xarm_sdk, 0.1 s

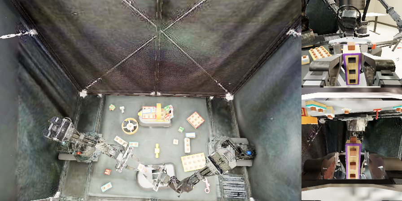R -149 45 133, 40 91 -8, -92 40 1, 52. L -132 89 191, -41 -91 -8, -91 42 -1, 32. Camera -219 19 1228, 44 2 -90, 3 -100 0
right.set_servo_cartesian([-149.3, 44.9, 133.0, 170.3, 85.2, -123.2])
right.set_gripper_position(842)
left.set_servo_cartesian([-132.4, 88.7, 190.7, -176.4, -85.3, -118.2])
left.set_gripper_position(506)

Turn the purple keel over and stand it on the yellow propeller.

right.set_servo_cartesian([-148.4, 50.6, 124.4, 177.3, 84.7, -115.8])
right.set_gripper_position(843)
left.set_servo_cartesian([-132.3, 88.7, 190.8, -176.8, -85.3, -117.8])
left.set_gripper_position(0)
